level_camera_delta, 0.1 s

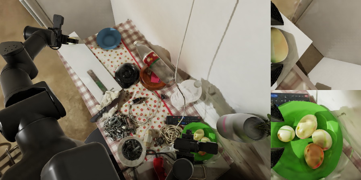R 296 985 -7, 35 93 11, -10 15 -98, 52. L -436 1035 637, 9 88 46, 98 0 -19, 77. Camera 1063, 0 96 27, 100 0 0

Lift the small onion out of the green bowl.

R509522504501504501499 L500492499500500500503
